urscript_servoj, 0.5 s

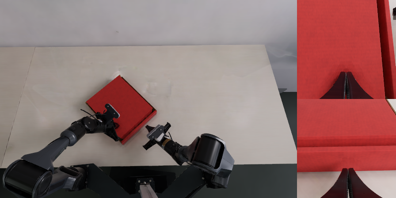R joints 57 112 -19 23 -57 -1, 216 -15 42, 64 59 -50, 67 -74 -1, 0. L joints -23 86 -31 -47 28 66, 222 138 74, 21 -41 -89, -77 -63 11, 0. Camera 7 -11 956, 37 -1 -93, -2 -100 0
servoj([0.9916, 1.9505, -0.3399, 0.4050, -0.9974, -0.0196]) # right
rq_move(255) # right
servoj([-0.3987, 1.4959, -0.5333, -0.8120, 0.4889, 1.1561]) # left
rq_move(255) # left

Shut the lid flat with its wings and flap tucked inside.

servoj([-0.3503, 1.4439, -0.6566, -0.5513, 0.6090, 0.8681]) # left
